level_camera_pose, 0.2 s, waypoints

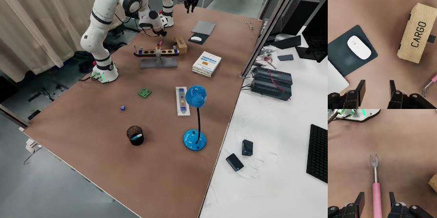R -31 752 1442, 15 77 62, 94 7 -32, 44. L 235 566 1510, 0 100 1, -89 0 -46, 43. Camera 849, -1 81 59, 100 1 0
R492688610515577562594507468044 L559642628500600501411500454043

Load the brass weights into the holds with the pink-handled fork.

R490695611516577562597501474043 L558642628500600500411500454043
